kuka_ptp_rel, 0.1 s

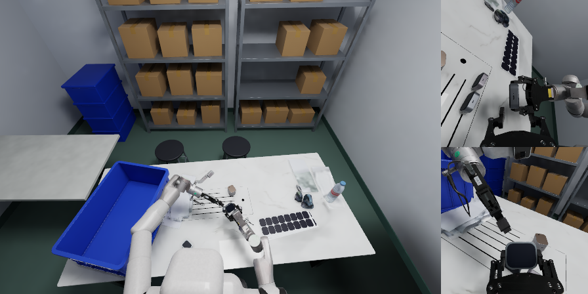R joints -14 11 -6 -117 -7 20 25, 463 -124 158, 86 45 -25, 50 -84 21, 57. L joints -75 17 83 -42 -70 50 -68, 487 -62 189, -24 -86 -45, -65 -20 73, 45. Camera -48 -69 1257, 68 0 -73, -1 -100 -1

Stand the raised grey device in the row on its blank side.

R: PTP_REL {A1 -0.04, A2 -0.04, A3 -0.02, A4 -0.03, A5 -0.07, A6 0.03, A7 -0.05}
R: GRIP(46.3)
L: PTP_REL {A1 0.30, A2 -0.33, A3 -0.13, A4 -0.04, A5 -0.25, A6 -0.12, A7 0.66}
L: GRIP(46.2)
